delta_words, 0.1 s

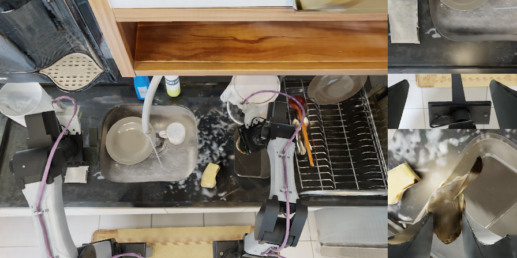R 178 980 322, -43 85 31, 83 23 51, 28. L -319 803 235, 1 88 48, 100 -2 1, 87. Camera 1291, 0 93 36, 100 0 0

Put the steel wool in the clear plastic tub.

R right 8 up 11 near 4 tipaway 2 cw 2 close 28 L right 0 tipaway 0
